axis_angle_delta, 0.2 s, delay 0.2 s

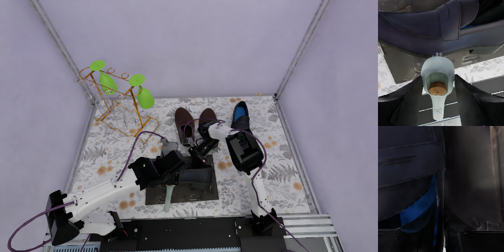R 256 -34 38, -50 69 -53, 57 -20 -80, 9. L 178 64 170, 50 -18 -85, -19 -98 9, 43. Camera -123 -7 973, 56 -1 -83, -2 -100 0

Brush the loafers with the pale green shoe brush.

right position: -0.2 -0.4 -0.3; rotation: -0.95 -0.08 0.32 1.6; gripper: 0.0
left position: -1.3 -5.6 -2.6; rotation: -0.20 -0.68 0.71 7.7; gripper: 0.0
